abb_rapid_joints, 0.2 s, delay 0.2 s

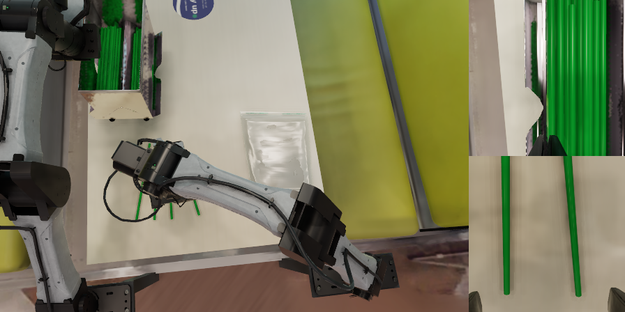R joints 60 133 118 -75 0 53, 225 83 74, 0 0 -100, 12 -99 0, 69. L joints -6 137 146 -75 -1 -2, 541 255 182, 40 -2 -92, -6 -100 0, 3. Camera 91 11 832, 27 -8 -96, -10 -99 5
T_ROB_R: MoveAbsJ [60.3,133.0,117.6,-74.5,0.1,53.4], vmax, fine, tool0;
T_ROB_R: g_MoveTo 69.1;
T_ROB_L: MoveAbsJ [-6.2,137.4,146.0,-75.1,-1.1,-2.3], vmax, fine, tool0;
T_ROB_L: g_MoveTo 2.9;

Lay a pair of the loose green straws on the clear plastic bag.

T_ROB_R: MoveAbsJ [59.4,134.9,119.1,-74.6,0.1,52.5], vmax, fine, tool0;
T_ROB_R: g_MoveTo 69.5;
T_ROB_L: g_MoveTo 0.0;
